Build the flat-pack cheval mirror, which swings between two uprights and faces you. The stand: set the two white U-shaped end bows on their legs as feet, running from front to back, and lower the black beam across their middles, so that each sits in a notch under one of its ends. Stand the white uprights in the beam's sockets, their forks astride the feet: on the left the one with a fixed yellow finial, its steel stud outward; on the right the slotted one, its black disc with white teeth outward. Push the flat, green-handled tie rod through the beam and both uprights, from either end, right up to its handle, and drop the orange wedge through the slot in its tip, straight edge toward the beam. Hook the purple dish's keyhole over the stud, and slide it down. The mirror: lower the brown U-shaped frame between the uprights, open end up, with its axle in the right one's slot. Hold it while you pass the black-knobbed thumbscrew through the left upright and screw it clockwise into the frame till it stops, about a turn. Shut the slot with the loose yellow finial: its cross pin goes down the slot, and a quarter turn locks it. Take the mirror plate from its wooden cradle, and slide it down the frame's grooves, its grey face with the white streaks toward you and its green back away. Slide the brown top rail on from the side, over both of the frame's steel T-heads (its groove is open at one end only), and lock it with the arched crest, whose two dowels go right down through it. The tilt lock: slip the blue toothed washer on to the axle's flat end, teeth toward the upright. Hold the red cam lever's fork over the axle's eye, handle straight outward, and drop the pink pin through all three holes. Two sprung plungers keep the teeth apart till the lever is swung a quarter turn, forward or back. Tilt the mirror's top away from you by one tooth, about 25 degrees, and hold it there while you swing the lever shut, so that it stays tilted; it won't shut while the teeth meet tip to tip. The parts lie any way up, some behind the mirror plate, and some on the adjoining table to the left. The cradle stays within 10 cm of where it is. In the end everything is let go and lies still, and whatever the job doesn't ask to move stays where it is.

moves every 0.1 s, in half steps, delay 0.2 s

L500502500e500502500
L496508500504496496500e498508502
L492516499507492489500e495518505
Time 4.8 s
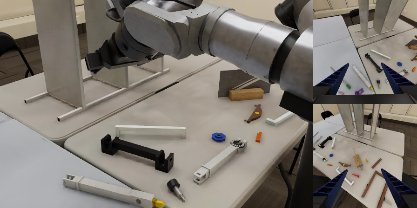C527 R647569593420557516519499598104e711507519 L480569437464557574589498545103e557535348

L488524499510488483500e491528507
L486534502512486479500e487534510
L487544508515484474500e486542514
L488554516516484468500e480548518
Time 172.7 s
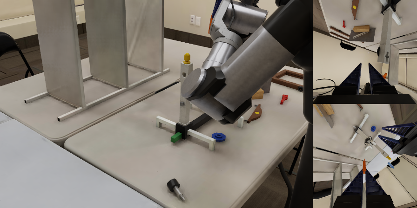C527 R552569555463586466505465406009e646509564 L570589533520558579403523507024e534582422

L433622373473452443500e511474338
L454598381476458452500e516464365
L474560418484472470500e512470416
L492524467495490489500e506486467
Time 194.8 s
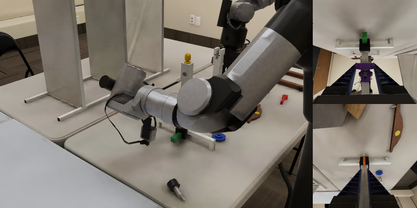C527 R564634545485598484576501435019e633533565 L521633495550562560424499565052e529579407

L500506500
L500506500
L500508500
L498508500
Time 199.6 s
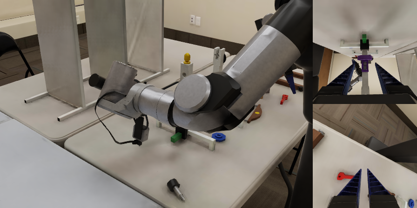C527 R642644563532585459466470411019e666543562 L516628490550562560424499565065e527576404

R617494625539550491500e539480487
R552494550516520496500e515492494
R509498509
hold
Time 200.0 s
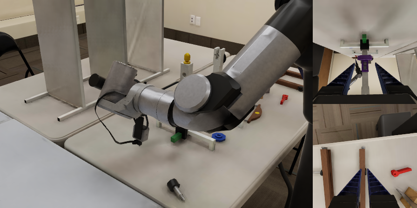C527 R666646593522595476428499431019e677540559 L516628490550562560424499565065e527576404

hold
hold
hold
R502508500500498500518
R504516498500498500519
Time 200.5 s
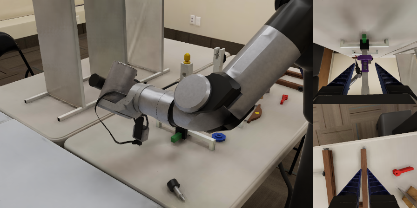C527 R667646593522595476427500431019e677540559 L516628490550562560424499565065e527576404

R505520495500500500510
R508518497
R506516497
R505514495
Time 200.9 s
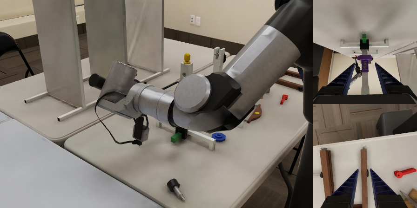C527 R667649593522595477428500431037e677541559 L516628490550562560424499565065e527576404

R504508498
R504508498
R504510498
R504512498
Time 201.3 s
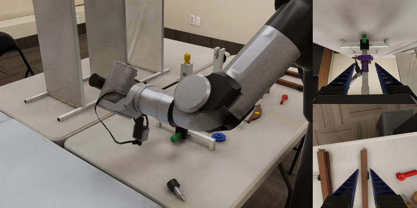C527 R668651592522595477428500431037e677543559 L516628490550562560424499565065e527576404

R504510498
R504510498
R504510498
R504508498
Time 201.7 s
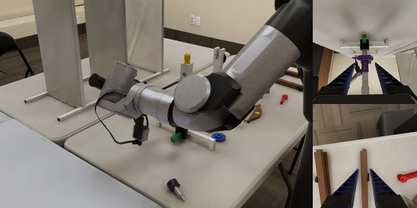C527 R668653592522595477428500431037e677544559 L516628490550562560424499565065e527576404

R502508498
R504508498
R504508498
R504508498
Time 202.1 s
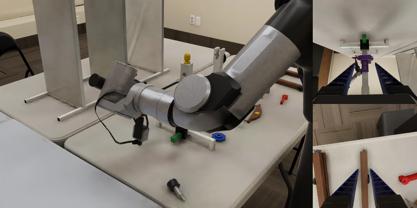C527 R668654592522595477428500431037e676545558 L516628490550562560424499565065e527576404

R502510498
R504510498
R504508498
R504506498
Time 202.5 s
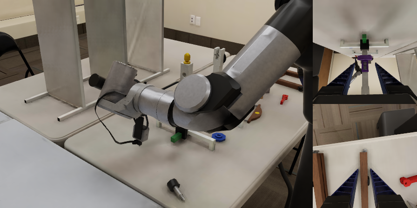C527 R669656591522595477428500431037e676546558 L516628490550562560424499565065e527576404

R502504500500500500463
R502502500500500500463
R502500500500500500478
R500500500500500500481
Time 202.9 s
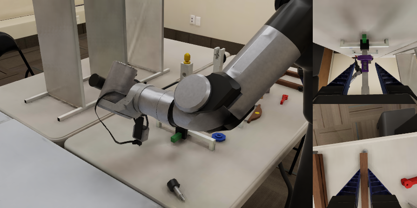C527 R669657591522595477428500431023e676546558 L516628490550562560424499565065e527576404

R500502500500500500481
R500502500500500500481
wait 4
R500460498
R500420498
R500402502
R496406496
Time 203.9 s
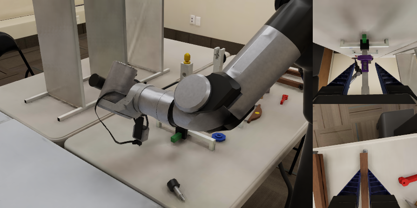C527 R669651591522595477427500431020e678542558 L516628490550562560424499565065e527576404

R498404498
R498404500
R500404500
R500404498
